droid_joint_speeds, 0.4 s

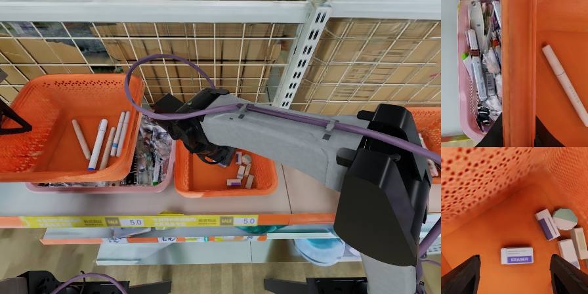R joints 52 127 105 -63 29 80, 342 -8 91, 43 -25 -87, -50 -87 0, 54. L joints 27 88 85 -73 20 20, 307 402 221, 36 -21 -91, 3 -97 23, 13. Camera 53 4 553, 53 -2 -85, -1 -100 1

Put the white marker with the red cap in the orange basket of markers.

[-0.10, -0.31, -0.10, -0.10, 0.06, 0.17, 0.46, 0.00, 0.00, 0.00, 0.00, 0.00, 0.00, 1.00]
